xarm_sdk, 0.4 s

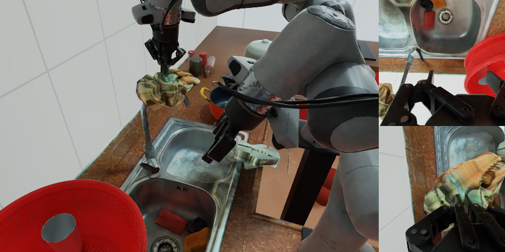R 585 79 428, 14 -14 -98, -99 7 -15, 9. L 351 358 393, 48 -3 -88, 0 100 -3, 87. Camera 250 799 793, 26 -75 -60, -94 -33 0
right.set_servo_cartesian([584.6, 78.6, 428.1, -171.3, -7.6, -95.1])
right.set_gripper_position(90)
left.set_servo_cartesian([350.8, 358.0, 393.3, -177.9, 28.5, -179.1])
left.set_gripper_position(849)

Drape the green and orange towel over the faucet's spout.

right.set_servo_cartesian([586.3, 77.5, 425.1, -170.9, -7.7, -95.5])
right.set_gripper_position(4)
left.set_gripper_position(850)
